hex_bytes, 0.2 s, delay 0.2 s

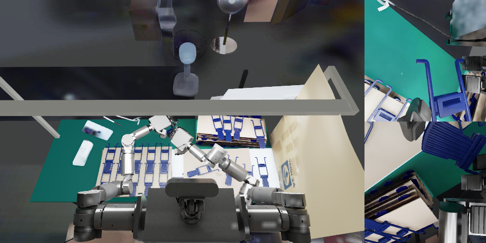R -13 1151 606, 27 92 27, 32 18 -93, 75, tips -58 -49 146, -87 -146 147, -50 -142 139, -6 -90 64. L -111 1163 706, 1 100 1, 48 -1 88, 59, tips -58 78 132, -69 146 128, -46 169 130, -11 105 33. Camera 1370, -1 84 55, 100 1 0

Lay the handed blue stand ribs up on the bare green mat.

7F08057F98147F87EC69A8008008008008008008008008008008008008028037FC800800800B02800800800800800800800800800800800800
